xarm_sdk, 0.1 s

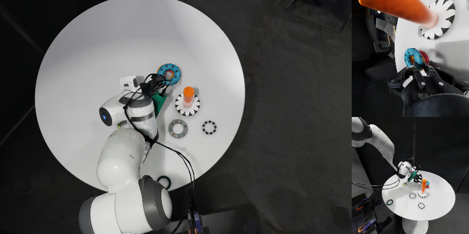R 751 -105 76, 47 -61 -64, -40 50 -77, 28. Camera 323 -88 1294, 21 -4 -98, -20 -98 -1
arm.set_servo_cartesian([751.1, -104.5, 75.7, -129.7, -0.8, -142.1])
arm.set_gripper_position(265)

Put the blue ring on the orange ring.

arm.set_servo_cartesian([763.3, -102.3, 73.6, -128.0, 0.1, -140.1])
arm.set_gripper_position(0)
